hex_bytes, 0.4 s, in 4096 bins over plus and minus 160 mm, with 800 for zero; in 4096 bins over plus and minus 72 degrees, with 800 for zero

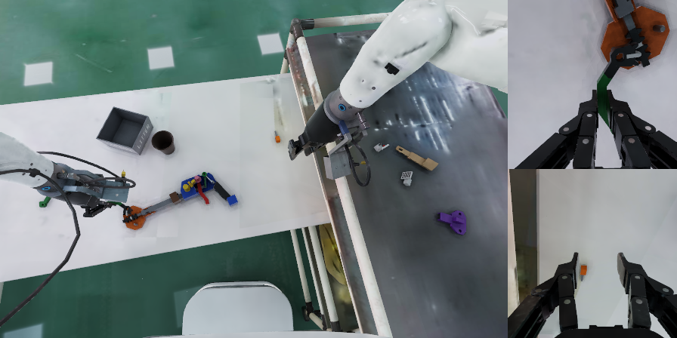R 160 627 256, -10 99 2, -94 -9 -33, 41. L -387 759 141, 0 100 0, -2 0 -100, 10. Camera 809, 5 95 32, 100 -5 0

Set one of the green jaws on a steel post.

8008008008008008009197FC80184480F7F27F1FFF
